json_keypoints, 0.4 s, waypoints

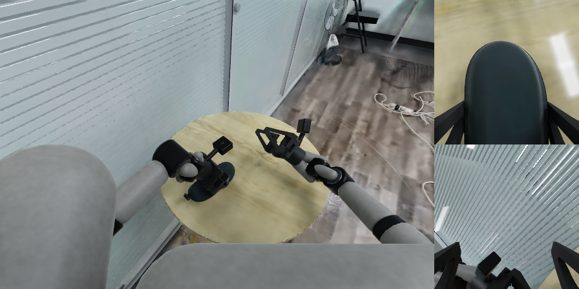R 531 -76 180, 37 81 46, 71 8 -70, 90. L 454 58 59, 33 -46 -83, -77 -63 5, 73. Base. Camera 62 59 610, 70 0 -72, 0 -100 0
{"right": {"points": [486.5, -173.3, 124.4, 492.2, -80.6, 218.1, 569.7, -72.3, 141.2]}, "left": {"points": [415.0, 112.4, 158.4, 418.3, 28.4, 61.0, 489.8, 87.2, 56.8]}, "base": [0.0, 0.0, 0.000]}

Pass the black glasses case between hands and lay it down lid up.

{"right": {"points": [486.7, -173.1, 124.5, 492.2, -80.4, 218.3, 570.0, -72.2, 141.4]}, "left": {"points": [443.8, 139.5, 184.3, 456.2, 22.8, 134.5, 520.7, 73.3, 107.0]}}
